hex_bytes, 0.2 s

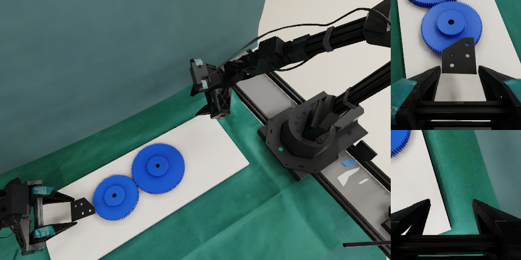R -1 610 410, -64 77 -1, -25 -19 95, 56. L -304 629 111, 74 63 25, 32 -1 -95, 48. Camera 699, 0 88 47, 100 0 0

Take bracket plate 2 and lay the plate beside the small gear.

6119BA7717C273C8C40007088687D187C7E4796E51
